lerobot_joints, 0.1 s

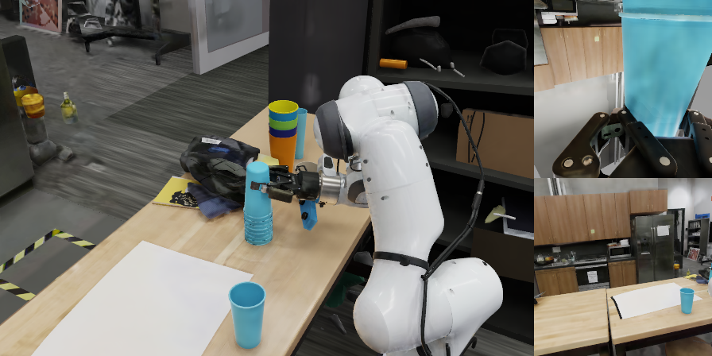R joints -45 36 -24 -116 103 70 -148, 472 -390 183, 89 42 17, -42 91 -1, 52. Camera 5 686 923, 32 -79 -53, -93 -37 0
{"j1.pos": -44.9, "j2.pos": 35.6, "j3.pos": -23.5, "j4.pos": -116.4, "j5.pos": 102.9, "j6.pos": 69.8, "j7.pos": -148.1, "grip.pos": 59}

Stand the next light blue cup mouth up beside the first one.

{"j1.pos": -44.3, "j2.pos": 32.1, "j3.pos": -24.2, "j4.pos": -118.0, "j5.pos": 102.4, "j6.pos": 70.6, "j7.pos": -146.0, "grip.pos": 45}
